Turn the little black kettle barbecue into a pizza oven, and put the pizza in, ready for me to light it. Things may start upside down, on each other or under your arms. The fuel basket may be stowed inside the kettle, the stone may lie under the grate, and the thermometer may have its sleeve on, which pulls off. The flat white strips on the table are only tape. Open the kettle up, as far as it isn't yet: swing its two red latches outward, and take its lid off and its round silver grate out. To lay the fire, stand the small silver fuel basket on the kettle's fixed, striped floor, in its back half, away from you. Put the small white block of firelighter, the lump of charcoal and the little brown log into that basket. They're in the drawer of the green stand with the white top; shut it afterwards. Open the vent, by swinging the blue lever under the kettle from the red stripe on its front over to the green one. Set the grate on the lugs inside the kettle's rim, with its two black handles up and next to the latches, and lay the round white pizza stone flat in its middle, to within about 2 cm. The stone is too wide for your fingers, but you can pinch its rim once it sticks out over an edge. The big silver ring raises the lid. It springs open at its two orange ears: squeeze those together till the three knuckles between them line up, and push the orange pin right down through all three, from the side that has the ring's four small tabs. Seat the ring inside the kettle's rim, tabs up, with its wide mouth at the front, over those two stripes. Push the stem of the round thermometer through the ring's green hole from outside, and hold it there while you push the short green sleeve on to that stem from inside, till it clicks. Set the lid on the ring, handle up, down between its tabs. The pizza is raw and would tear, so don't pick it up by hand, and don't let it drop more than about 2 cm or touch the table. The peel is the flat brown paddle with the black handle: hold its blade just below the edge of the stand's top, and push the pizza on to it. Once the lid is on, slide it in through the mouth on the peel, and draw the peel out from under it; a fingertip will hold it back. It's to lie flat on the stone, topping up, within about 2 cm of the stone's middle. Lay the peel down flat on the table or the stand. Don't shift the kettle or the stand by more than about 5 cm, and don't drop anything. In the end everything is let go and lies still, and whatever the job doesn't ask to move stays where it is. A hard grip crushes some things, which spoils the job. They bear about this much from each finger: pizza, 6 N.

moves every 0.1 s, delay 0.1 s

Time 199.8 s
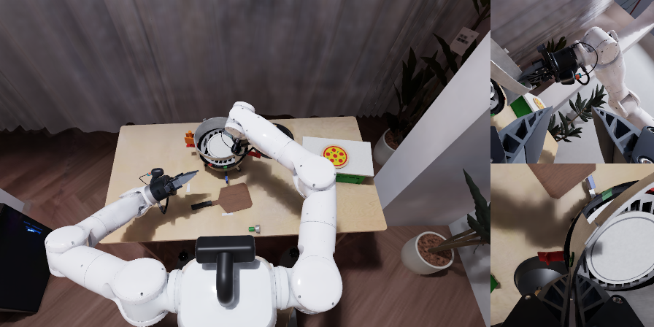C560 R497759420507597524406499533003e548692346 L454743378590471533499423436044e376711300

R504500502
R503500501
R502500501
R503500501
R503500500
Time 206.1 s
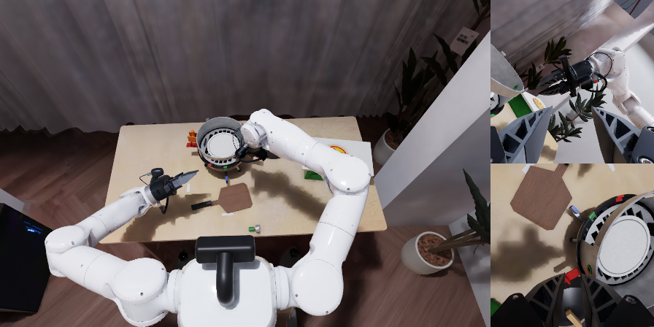C560 R503757398480596517435474571018e576684335 L454743378590471533499423436044e376711300

R515531440491513514532
R514532440491512513532
R514534441490512513521
R514535441490512513505
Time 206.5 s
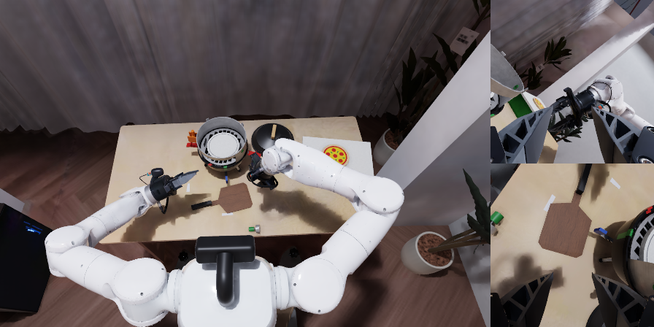C560 R509768378466593511453473584049e592690323 L454743378590471533499423436044e376711300

R514537442489512513500
R514537442487512513500
R513538445485513514500
R513539449483515514500
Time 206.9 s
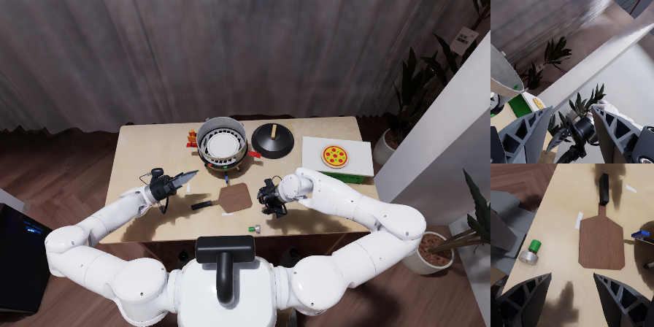C560 R515782357449586503474481595050e603697308 L454743378590471533498423436044e376711300

R510533463484513512500
R507527476486510510500
R504517489490507506500
R504512494493505503500
